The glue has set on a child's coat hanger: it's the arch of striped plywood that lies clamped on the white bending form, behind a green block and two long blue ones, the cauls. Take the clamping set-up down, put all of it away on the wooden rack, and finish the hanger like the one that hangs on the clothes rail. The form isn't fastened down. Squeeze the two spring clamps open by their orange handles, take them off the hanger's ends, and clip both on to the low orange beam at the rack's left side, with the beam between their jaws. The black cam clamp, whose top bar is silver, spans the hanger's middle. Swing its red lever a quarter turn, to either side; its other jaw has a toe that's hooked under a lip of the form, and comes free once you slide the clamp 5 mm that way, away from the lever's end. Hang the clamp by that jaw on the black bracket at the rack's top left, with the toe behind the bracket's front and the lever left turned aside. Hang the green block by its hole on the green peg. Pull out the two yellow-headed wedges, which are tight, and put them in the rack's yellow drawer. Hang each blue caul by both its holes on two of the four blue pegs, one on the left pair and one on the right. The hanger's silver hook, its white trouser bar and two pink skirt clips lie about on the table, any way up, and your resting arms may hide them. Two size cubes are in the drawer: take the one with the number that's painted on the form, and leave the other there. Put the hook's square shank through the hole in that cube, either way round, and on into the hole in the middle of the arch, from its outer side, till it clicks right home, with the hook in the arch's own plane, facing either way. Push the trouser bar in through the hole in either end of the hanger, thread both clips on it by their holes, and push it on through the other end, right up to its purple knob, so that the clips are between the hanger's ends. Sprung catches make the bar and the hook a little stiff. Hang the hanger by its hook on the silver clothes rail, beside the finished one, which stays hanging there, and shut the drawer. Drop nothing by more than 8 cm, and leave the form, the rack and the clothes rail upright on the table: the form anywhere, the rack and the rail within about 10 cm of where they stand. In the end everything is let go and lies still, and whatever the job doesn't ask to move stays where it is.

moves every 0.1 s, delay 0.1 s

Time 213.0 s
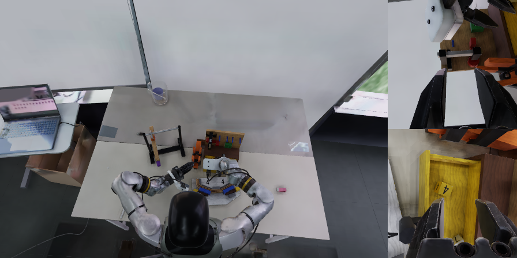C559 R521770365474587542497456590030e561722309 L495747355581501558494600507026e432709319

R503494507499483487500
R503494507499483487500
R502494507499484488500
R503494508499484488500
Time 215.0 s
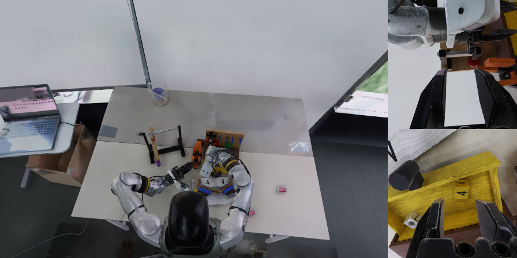C559 R519775363509599513411502546030e542716323 L495746355581501558494600507026e432709319

R501491508503502501500
R501491508502502501500
R501493506502502502500
R500495504
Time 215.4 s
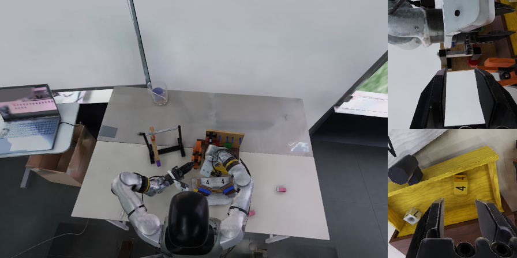C559 R519773365509599514412501547030e541716323 L495746355581501558494600507026e432709319

R499498502
hold
hold
hold
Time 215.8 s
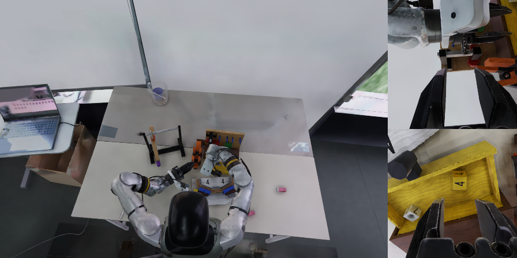C559 R519772365508599515412500547030e541716323 L495746355581501558494600507026e432709319

hold
R497508499
R496515498
R497515497
R501515498
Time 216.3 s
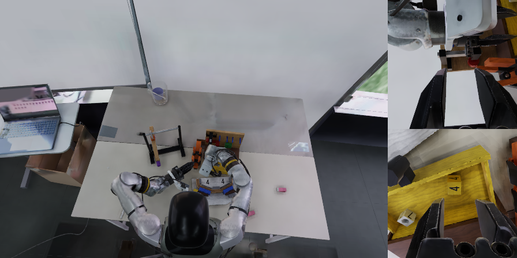C559 R517775365507599515412499547030e541717323 L495746355581501558494600507026e432709319

R502515498
R502515498
R503510499
R502509499
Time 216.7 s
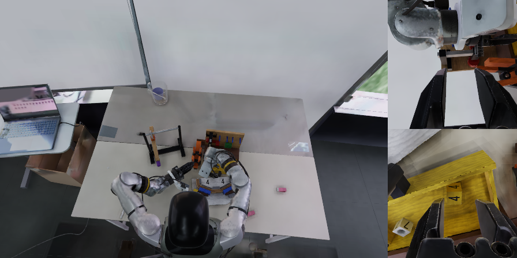C559 R517779365507598516412498547030e540719323 L495746355581501558494600507026e432709319

R503511498
R503512497
R503512497
R502510498
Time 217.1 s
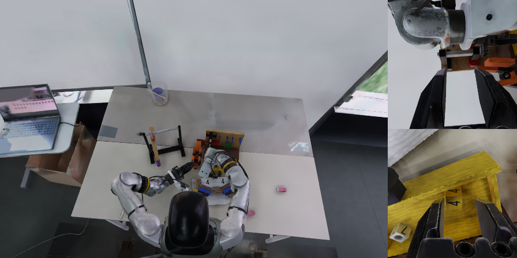C559 R517781365507598516412498547030e539720323 L495746355581501558494600507026e432709319

R502508498
R503505498
R503504497
R502504497
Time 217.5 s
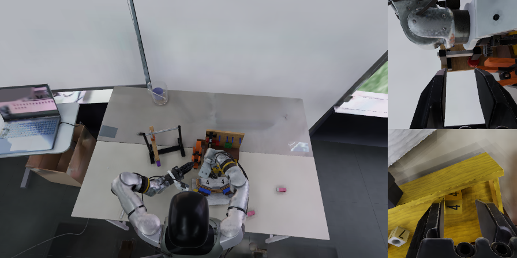C559 R517782365507598516412498547030e538721323 L495746355581501558494600507026e432709319

R502504497
R502503498
R501502498
hold
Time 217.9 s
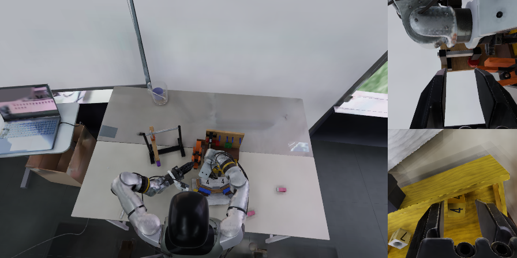C559 R518783365508599515412499547030e538721323 L495746355581501558494600507026e432709319

hold
hold
hold
R501500500500500501471 L490511496
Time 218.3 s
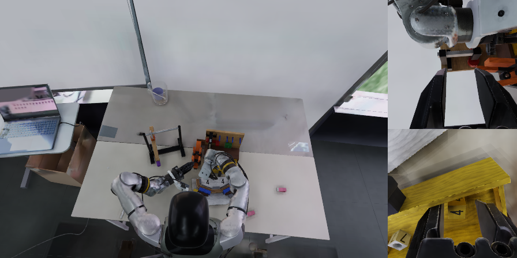C559 R518783365507599515412499547030e538721323 L495746355581501558494600507026e431710318

R501500500500500501471 L481522492
R500500500500500500485 L479524491
R499500500500500500486 L478525490
R499500500500500500486 L476527490
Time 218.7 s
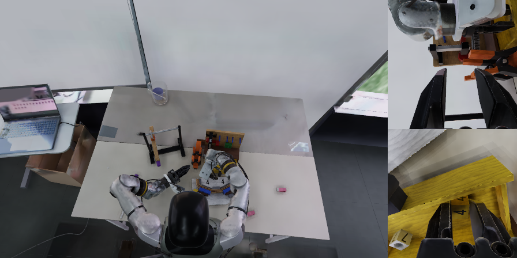C559 R518783365507599515412499547016e539721323 L489754352581500558495600507026e429714317

L478525491e491517490
L487514495e493511492
L496503498
hold
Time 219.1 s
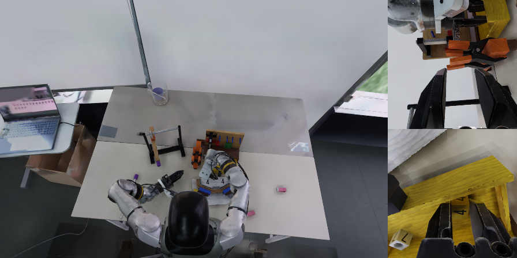C559 R518783365507599515412499547016e539721323 L484760350581500558495600507026e427718315

hold
R500488500
R500477500
R499467498500502501490
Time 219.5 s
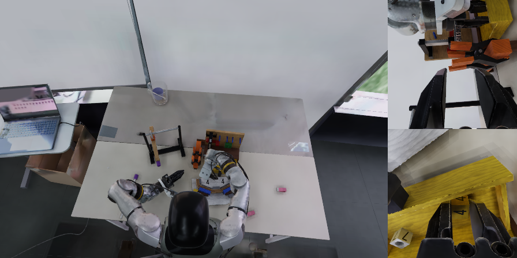C559 R518780364508599515411500546016e540720322 L484760350581500558495600507026e427718315

R498464497500504501490
R499468485500511502490
R500472475500517502490
R500477468500521502490
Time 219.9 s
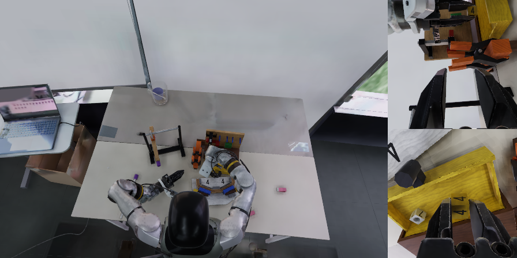C559 R520769361510598514418500557016e546715321 L484760350581500558495600507026e427718315

R497481465499522502490
R500486466499523502490e514484492
R501489467500524501490e510482494
R504498465499524500490
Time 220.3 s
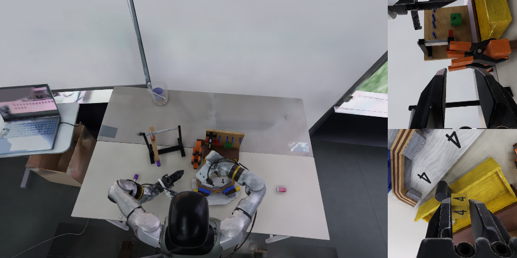C559 R520763350513598511435500576016e553712318 L484760350581500558494600507026e427718314

R505505464499524500490
R506509467500524501490 Le497503497
R506513467500524500490 Le497503496
R506518470500523500490e497507502 L501498501
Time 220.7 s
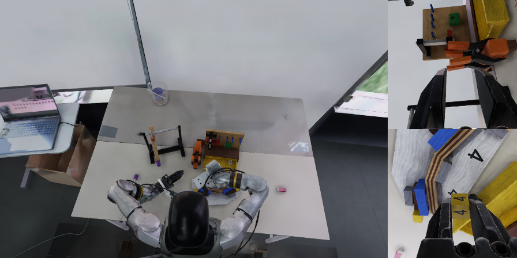C559 R521766337516599505459502591016e554711317 L483760350581501558494600506026e427718314

R505518474500521500490e495509503 L502498501
R506517477499517499490
R505515483500514499490
R504512487501511500490
